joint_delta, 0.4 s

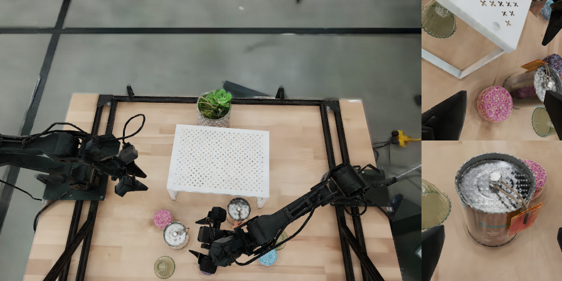R joints 29 123 90 -12 30 27, -188 65 105, 15 77 -62, 98 -19 1, 80. L joints 0 39 36 -42 11 -35, -39 230 183, -20 -71 -68, -81 -27 52, 56. Camera -305 20 1041, 43 1 -90, 2 -100 0

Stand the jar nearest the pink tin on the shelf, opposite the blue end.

R491531526510492508500 L380501612407398808499
